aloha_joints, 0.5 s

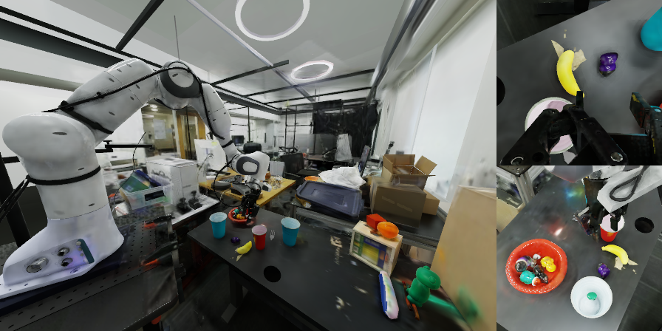R joints 8 45 -11 -107 14 134 -7, 539 -24 142, -29 5 -96, 11 99 2, 56. Camera 175 -564 559, 57 80 -21, 81 -58 -1
[0.135, 0.778, -0.195, -1.874, 0.238, 2.345, -0.126, 0.64]

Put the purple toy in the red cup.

[0.161, 0.830, -0.165, -1.942, 0.269, 2.408, -0.046, 0.64]
